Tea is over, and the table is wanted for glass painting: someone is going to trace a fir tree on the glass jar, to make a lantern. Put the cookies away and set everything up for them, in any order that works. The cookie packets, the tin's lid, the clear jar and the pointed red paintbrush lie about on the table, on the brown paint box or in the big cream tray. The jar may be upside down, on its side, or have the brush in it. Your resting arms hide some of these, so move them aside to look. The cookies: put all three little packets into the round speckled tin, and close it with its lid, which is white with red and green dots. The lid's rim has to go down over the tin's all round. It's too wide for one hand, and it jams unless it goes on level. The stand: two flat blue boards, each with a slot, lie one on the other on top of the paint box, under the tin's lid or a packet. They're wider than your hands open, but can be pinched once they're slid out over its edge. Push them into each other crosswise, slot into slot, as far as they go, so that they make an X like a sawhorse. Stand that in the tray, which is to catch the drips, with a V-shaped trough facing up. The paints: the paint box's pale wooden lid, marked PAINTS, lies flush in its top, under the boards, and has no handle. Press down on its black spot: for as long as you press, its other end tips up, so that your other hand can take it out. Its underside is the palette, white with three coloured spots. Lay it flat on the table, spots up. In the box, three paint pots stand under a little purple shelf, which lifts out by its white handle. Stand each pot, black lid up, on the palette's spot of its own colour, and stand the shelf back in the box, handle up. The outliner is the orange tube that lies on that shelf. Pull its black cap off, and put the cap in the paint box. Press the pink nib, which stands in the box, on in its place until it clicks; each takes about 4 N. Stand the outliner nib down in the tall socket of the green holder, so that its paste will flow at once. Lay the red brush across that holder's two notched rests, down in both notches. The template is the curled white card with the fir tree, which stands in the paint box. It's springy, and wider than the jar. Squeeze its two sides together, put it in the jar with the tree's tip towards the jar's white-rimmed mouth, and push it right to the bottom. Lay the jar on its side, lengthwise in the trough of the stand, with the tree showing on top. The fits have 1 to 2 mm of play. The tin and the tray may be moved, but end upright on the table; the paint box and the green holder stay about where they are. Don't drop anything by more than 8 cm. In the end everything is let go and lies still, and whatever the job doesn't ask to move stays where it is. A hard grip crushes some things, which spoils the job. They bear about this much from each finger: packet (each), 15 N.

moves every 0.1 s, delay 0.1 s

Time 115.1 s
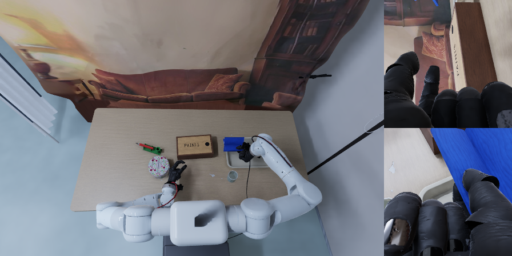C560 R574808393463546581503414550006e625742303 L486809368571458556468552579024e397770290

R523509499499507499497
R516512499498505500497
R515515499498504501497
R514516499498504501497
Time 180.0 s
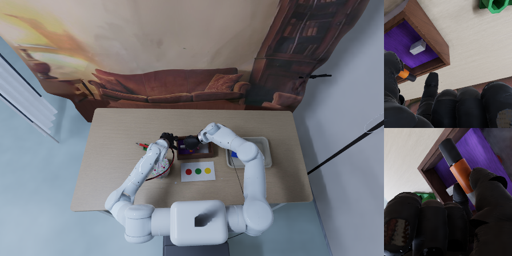C560 R496825410504599514599494513017e569734350 L470810402551586491493515599051e407774303

R500498502
R500498501
R500498501
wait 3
R499493496495507503500 L502495496506499494495
R498487492491513505500 L504490492511499488495
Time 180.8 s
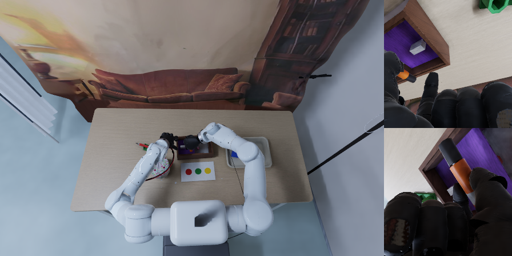C560 R496824409503599511600496509017e571734350 L470808402554584495493511599048e406775300

R497483491490514507500 L504491488512499486500
R496482489489513507500 L504490488512499486500
R497483489489514507500 L504490488512499486500
R496483490490514507500 L503490488513499486500
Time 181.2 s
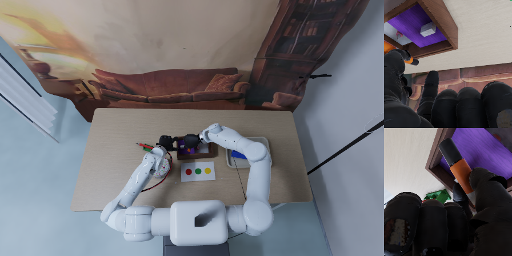C560 R495817406495600496599505487017e579732348 L472803398570571511492492599045e404777287

R497483489489513507500 L503491488512499486500
R497484489489514507500 L504492488512499486500
R497484489489514507500 L505491488512499486500
R496485488489514507500 L505492488512500486500
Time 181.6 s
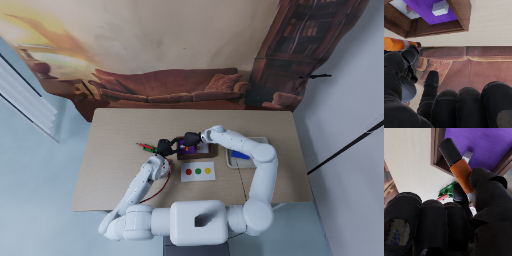C560 R494810402483597482593510465017e587732346 L474798394582551524488474596045e405779275

R496485489490514507500 L504492489512499486500
R497485488490514507500 L503493490511499486500
R497484488489514507500 L504493489512499486500
R497484488489514507500e516507489 L504492490512499486500
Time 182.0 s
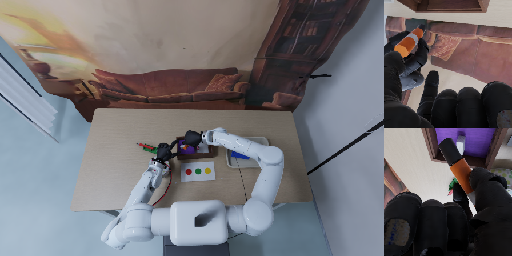C560 R493803398469591472582511444017e594732342 L476792389590528533480459589045e409782268

R496485488489514507500e516508489 L505493490512499486500
R496485488489514508500 L505492491512499486500
R497491492494507505500 L504498494506500491500
R499498496 L502503498
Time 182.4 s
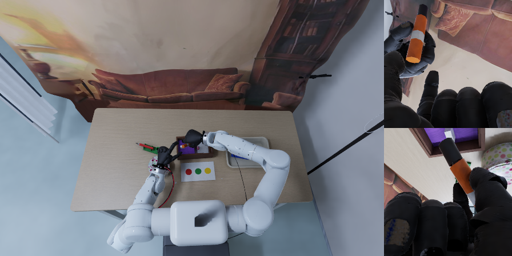C560 R492797395456583467570509429017e599734339 L478789386593506536472449581045e414784265

R500502498
hold
hold
hold
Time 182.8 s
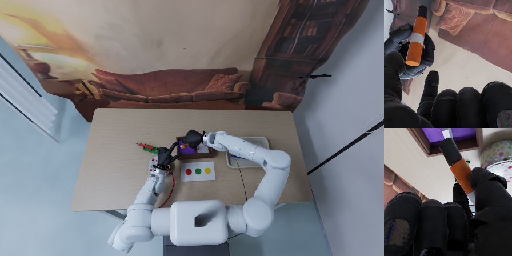C560 R492797394456583467570509429017e599734339 L477790386593506536471450581045e415785265

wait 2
L506500503499501500500
L512500506498502500500
L509500504
L507500504499501500500
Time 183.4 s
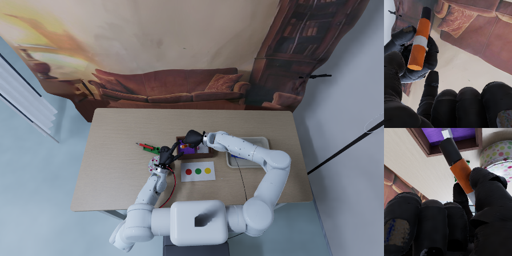C560 R492797394455583467570509429017e599734339 L481789387594506534473451583045e416786267

L508502504498502500500
L509500505
L506500503
R497499498 L507501502499502500500
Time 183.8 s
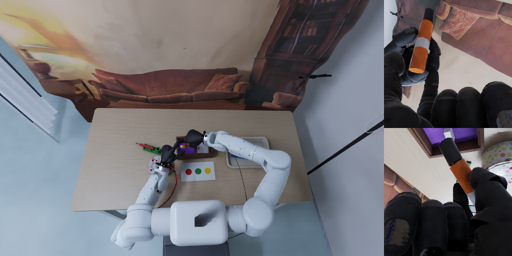C560 R493798395455583467569509428017e600734339 L483790389594506533474452584045e417786269

R496499497 L508501502
R495499496 L510500502499502500500
R494498494 L511500501499503500500
R493498493 L511500500499503500500
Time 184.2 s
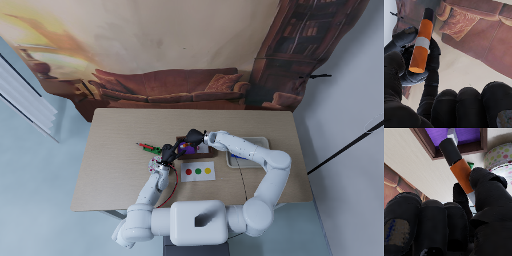C560 R495798397455584468568509427017e600734339 L484790391594507532474453585045e418787270

R492498492 L510500499499502500462
R491497491 L509500498499502500462
R492495495500498501490 L505504497499501501491
R493495495500499501504 L501504499
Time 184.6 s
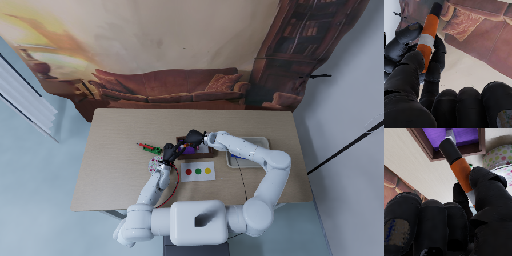C560 R494799395456584467569508428016e600734339 L486789390595506531476453585012e419787271

R493495496 L501504499
R493494496 L501504499
R493495496 L501504499
R493495496 L501504499
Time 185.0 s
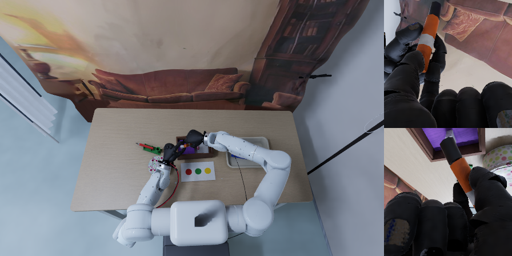C560 R494799395456584468569508428016e600734339 L486789390595506531476453585012e419787271

R493494496 L501504499
R493495496 L501504499
R493495496 L501504499
R493494496 L501504499
R493495496 L501504499
R493495496 L501504499
R493494496500498501522 L501504499
R493495496500498501522 L501504499
R494495497500498501510 L501503499
R494495496 L501504499
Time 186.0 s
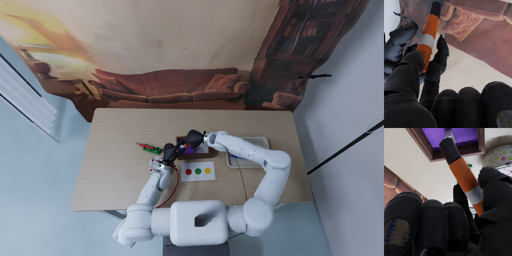C560 R494799395457584467569508428031e600734339 L486789390595506531475453585012e419787271

R494495496 L501504499
R493495497 L502504499
R493495497 L502504499
R497499500 L501504499
R501503503 L502504499
R503505506 L502504499
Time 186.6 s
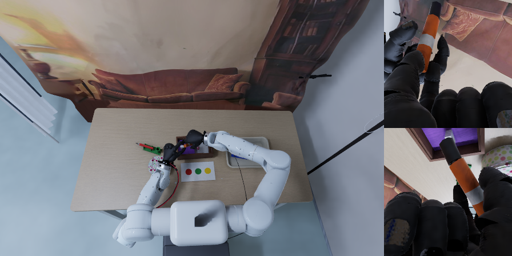C560 R494799395456583466570508429031e599734339 L486789390595506531476453585012e419787271

R502504505 L501503499
R503504505
R504505504
R505506505
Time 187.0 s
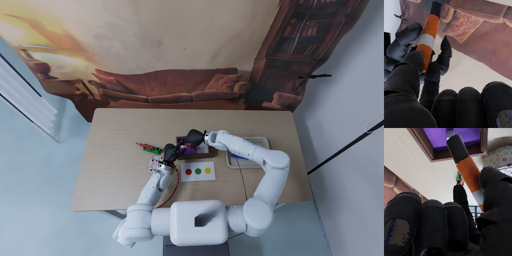C560 R495801397456583467570509429032e599735339 L487790390595507530476454585012e419787271

R505506505
R505506505
R505506505
R503504503
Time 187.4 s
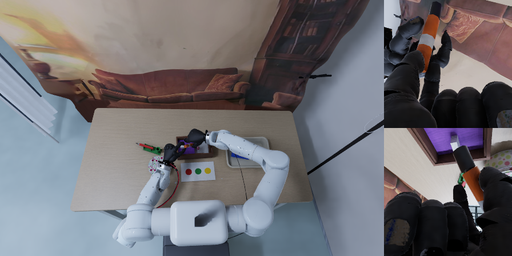C560 R497803399456583466570509429032e598736339 L487790390595507530476454585012e419787271

R501502501
hold
hold
R503509500
R505517500
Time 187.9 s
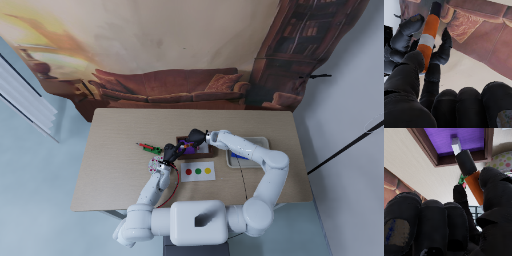C560 R497804399456583467570509429032e598736339 L487790390595507530476454585012e419787271

R505513500500501500466
R502505500500501500466
R501500501500500500490
R501500501500500500490
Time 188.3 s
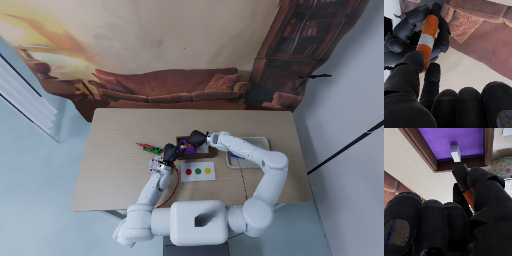C560 R498807399456583467570509429014e598738339 L487790390595507530476454585012e419787271

R501500501500500500490
R503503503
R505506505
R507509507
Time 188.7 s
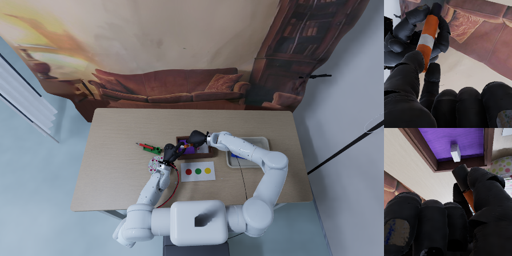C560 R498808399455583467570509430014e598738339 L487790390595507530476454585012e419787271

R508510507
R504507504
R504505503
R503505502
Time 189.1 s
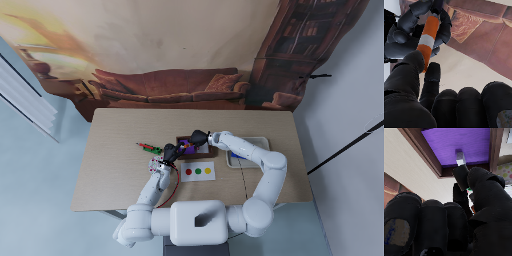C560 R501811402456583467570509429014e597739339 L487790390595507530476454585011e419787271

R504506503
R504506503
R504506504
R503505503
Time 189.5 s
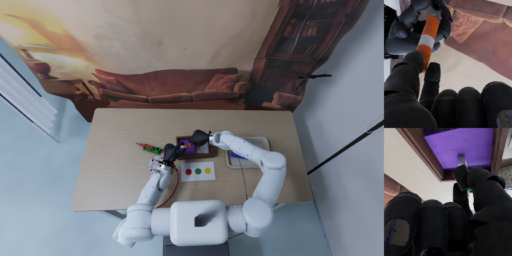C560 R502813403456583467570509429014e597740339 L487790390595507530476454585011e419787271

R501503501
hold
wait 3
R505503502500507495490 L497506504493501496500
R509506503499514491490 L494511509486502492500
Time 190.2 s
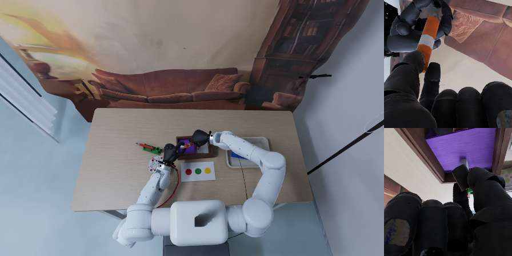C560 R504815404457585469567507426014e597740339 L486791391595506529476458587011e419787271

R509505502499515490490 L492513511484501492500
R509504502500514490490 L493512511484501492500
R509504502500515490490 L493512511484501492500
R509505502499515490490 L492512511484501492500
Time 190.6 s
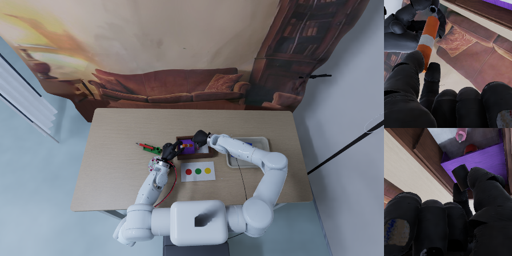C560 R509818406464591478548497412014e598739339 L483797395596500526474483595011e419787272

R508505502499514490490 L492513511484501492500
R508505503499515490490 L492513511484501492500
R508506503499515490490 L493512511484501492500
R508506503499514490490 L492512511485501492500
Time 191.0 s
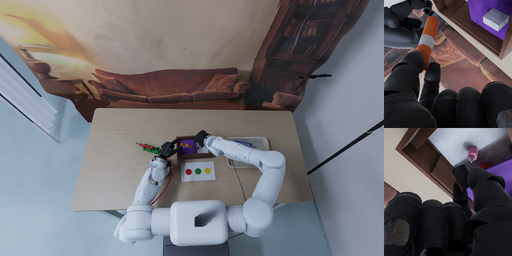C560 R513821408474595484526491404014e594738341 L480802399597494525475510596011e419787275

R509506504500515489490 L492512512484501491500
R510505505500516489490 L492513512484501491500
R509506505500515489490e479504509 L493513512484501492500
R510506506500515489490e477505508 L492514511484501492500
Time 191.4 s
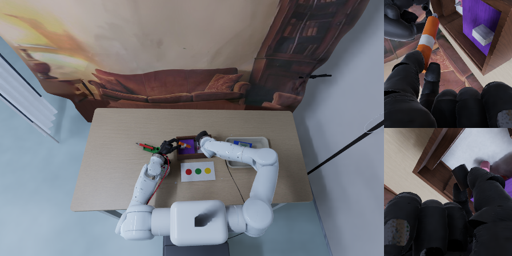C560 R518823409487599488502488401014e586739345 L477808403596487526480535592011e420788280

R508511504499514491490 L492512511484502492500
R508514504499512492490 L492513511484501492500
R507521502499508494490 L495507508491500495500
R505526502500505497490 L499502503
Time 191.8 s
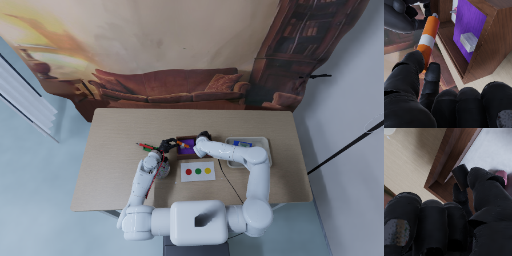C560 R520829411497599489484488402014e577743346 L473812407595482527486554583011e420787285

R503531500500503498490
R502534500
R501528499
R502520499
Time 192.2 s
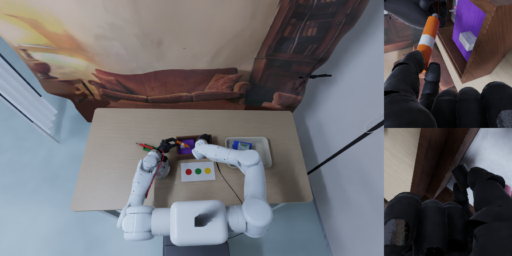C560 R521841411498599489482489402014e572749345 L473812407595482527486554583011e420787286

R501509500500501500515e499511495
R500503500500501500515e501507497
R500501499499501501509
hold
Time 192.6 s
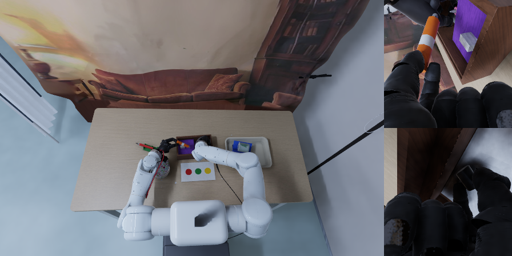C560 R521844411498599489482489402022e571752344 L474812407594482527486554583011e421787286

hold
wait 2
R500490500
R500482500
R499478502
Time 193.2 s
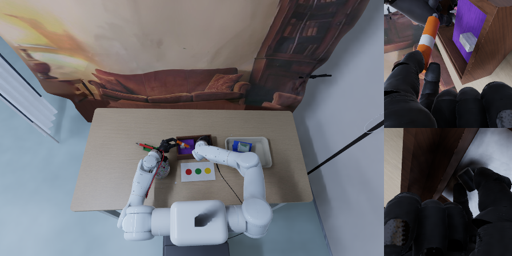C560 R521841411498599488481488403022e572751344 L474812407594482527487554583011e421787286

R500487502
R500490501
R500489501
R499488502
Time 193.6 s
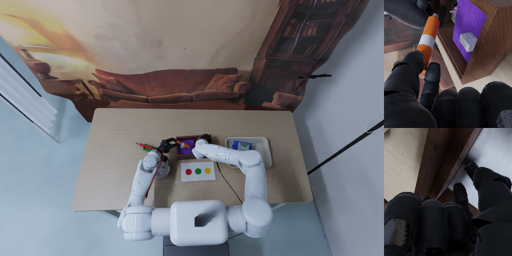C560 R521836411498599488481488403022e574748345 L474812407594482527487554583011e421787286

R500490501
R500491501e505500499
R500491501e505501499
R499493500
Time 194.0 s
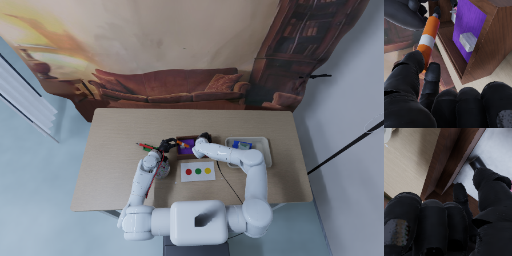C560 R521832411498599489481488403022e575747346 L474812407594482527487554583011e421787286

R499495500
R499496501
R499497501
R499498501
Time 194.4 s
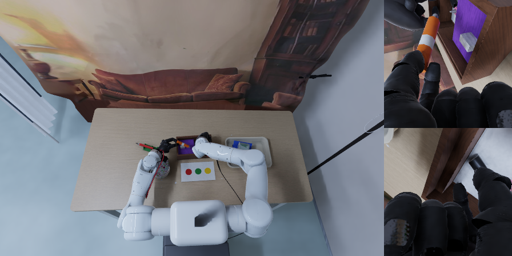C560 R521832411498599488481488403022e576746346 L474812407594482527487554583011e421787286

R500498501
R500498501
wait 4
R491481498501501507500
R483461496502502515500
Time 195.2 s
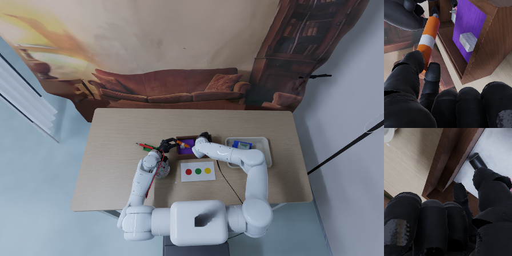C560 R520829410495599488481487403022e578745345 L474812407594482527487554583011e421787286

R476453497503502518506
R473457495503502518506
R468474493503502517506e508513492
R467489492502501514500e500521492
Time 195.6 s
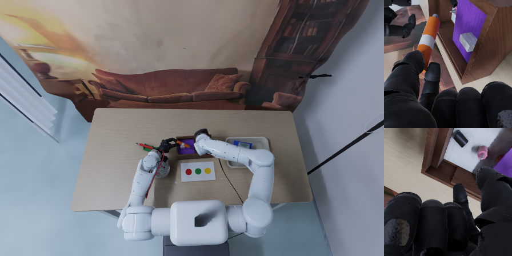C560 R510812409470595494480488403029e584745344 L474812407594482527487554583011e421787286

R471499489500501511500
R475499492501501509500
R479501494500501508500
R483502494500500506500
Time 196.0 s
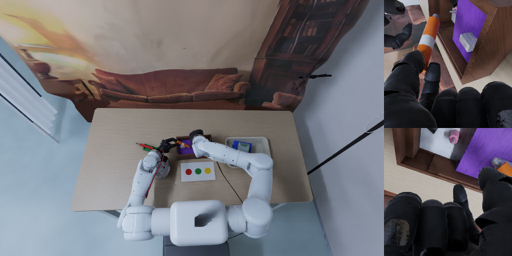C560 R500812406457590495481485403030e583751341 L474812407594482527487554583011e421787286

R487501496500500505500
R489502496500501504500e495515494
R490501496500501503500e494515494
R490503495499500503500
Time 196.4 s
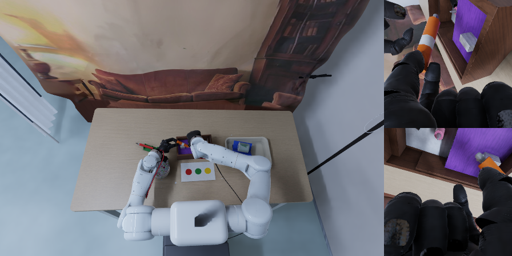C560 R496812405452588496481485403030e582755340 L474812407594482527487554583011e421787286

R491501497500500503500
R491501497500500503500
R493502497
R496502498e497509496
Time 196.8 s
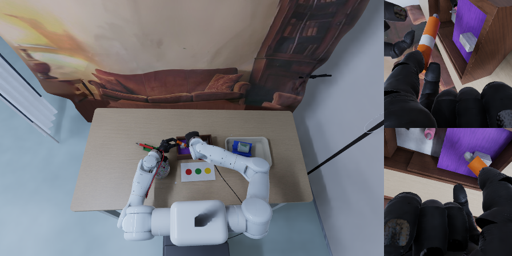C560 R493812404450586496482485403030e581758339 L474812407594482527487554583011e421787286

R498501499e498508496
R499502499
hold
R500502499
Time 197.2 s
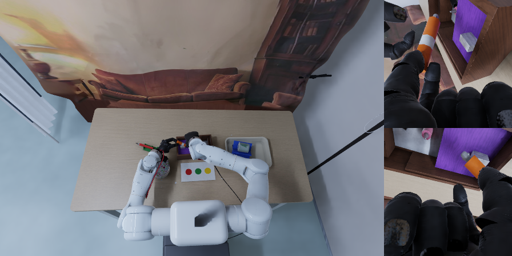C560 R492811404449586496481485403030e580759338 L474812407594482527487554583011e421787286

R499502499
hold
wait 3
R498504501502498502500
R495509502503496503500
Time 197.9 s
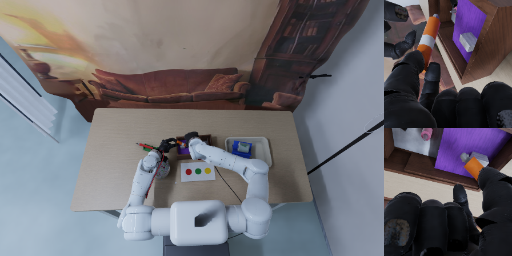C560 R491812404448585497483486402030e580760337 L474812407594482527487554583011e421787286

R496513500
R496512500
R494508500501499500500
R495507500e494511494
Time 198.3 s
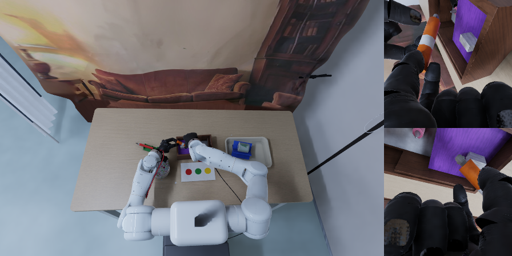C560 R489816404447585497486487402030e579763336 L474812407594482527487554583011e421787286

R496508499e494511493
R496508498
R497507500
R497505500
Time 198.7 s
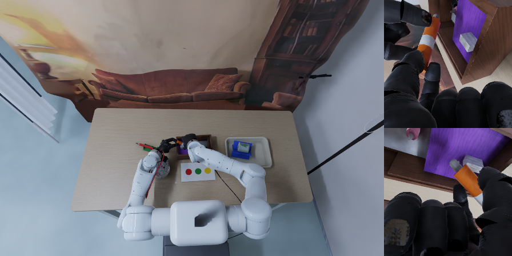C560 R488819404447585497486487402030e577766334 L474812407594482527487554583011e421787286

R499503500500500500474
R499500500500500500474
R500500500500500500492
R500500500500500500492
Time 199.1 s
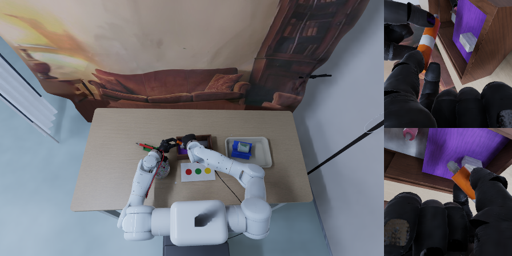C560 R487820404447585497486487402018e576766334 L474812407595482527487554583011e421787286

R500500500500500500492
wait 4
L500500500500500500524
L500500500500500500524
L500500500500500500511
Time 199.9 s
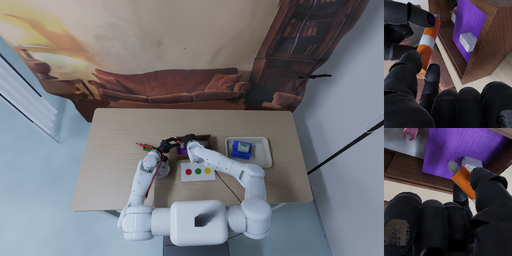C560 R488820404447585497486487402018e576766334 L474812407594482527487554583027e421787286

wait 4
L503500500
L506501500
L508501500
L508501500
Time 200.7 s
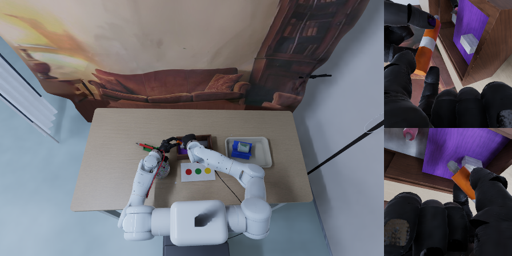C560 R488820404447585497486487402018e576766334 L475813407594482527487554583028e421788286

L508501500
L505500500
L502500500500500500477
L501500500500500500477
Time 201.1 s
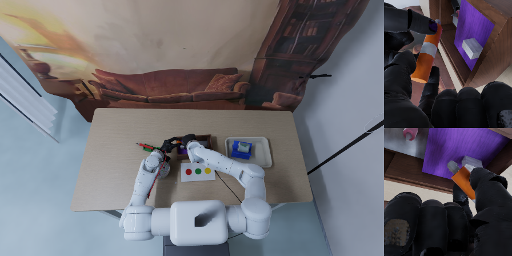C560 R488820404447585497486487402017e576766334 L477813407594482527487554583016e423788286

L501500500500500500494
L501500500500500500494
L501500500500500500494
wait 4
R500500500500500500520
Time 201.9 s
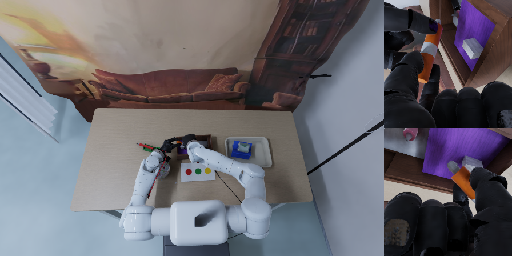C560 R488820404447585497486487402017e576766334 L478813407594482527487554583016e423788286

R500500500500500500520
R499500500500500500511
hold
hold
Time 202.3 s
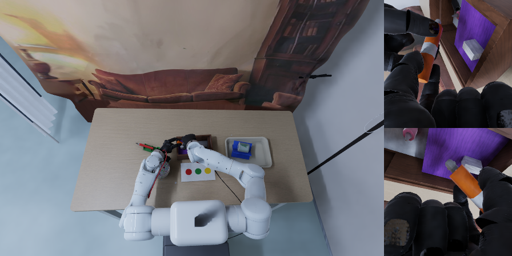C560 R487820404447585497486487402031e577766334 L478813407594482527487554583016e423788286

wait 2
R509487501
R517474501
R526479507500501500500
R531492511
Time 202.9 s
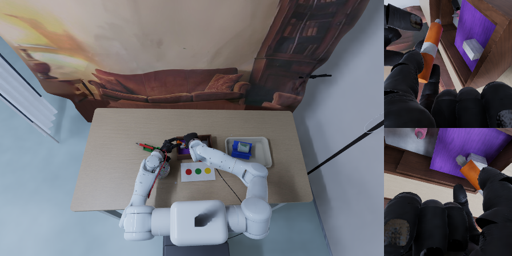C560 R493814405447585496486487402031e581764334 L478813407594482527487554583016e423788286

R535500512499502500500e520502490
R521500507e510504492
R516512504
R516522504499500500500
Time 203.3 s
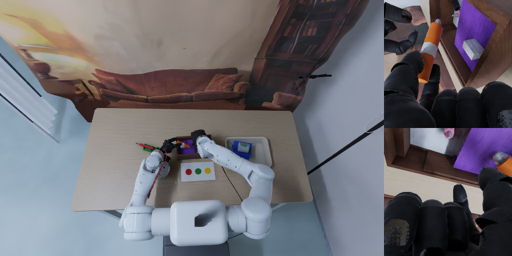C560 R502814409447585497485487402031e587764332 L478813407594482527487554583016e423788286

R519523505498502499500
R510521502
R504519501
R502519499498501500500
